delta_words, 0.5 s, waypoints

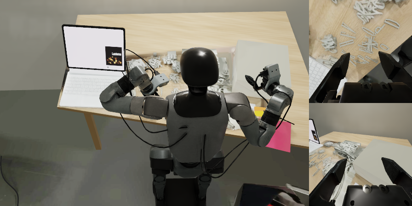R 415 1055 846, -40 28 87, 91 5 40, 82. L -2 1170 805, 26 95 19, 54 2 -84, 64. Camera 1236, 0 83 55, 100 0 0

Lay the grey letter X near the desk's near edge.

L right 29 down 24 near 5 tipnear 4 cw 7 tipleft 3 close 1
